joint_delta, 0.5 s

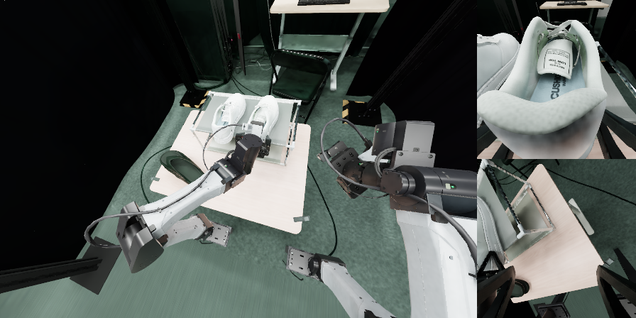R joints 6 75 89 -74 -11 46, 289 -168 282, 46 24 -86, -49 -73 -47, 97. L joints -31 77 53 -2 -28 -12, 389 88 235, 92 -1 -38, -1 -100 -1, 83. Camera 59 3 717, 40 23 -89, 27 -95 -13

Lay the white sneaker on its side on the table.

R500500500500500500501 L491472595372491495460
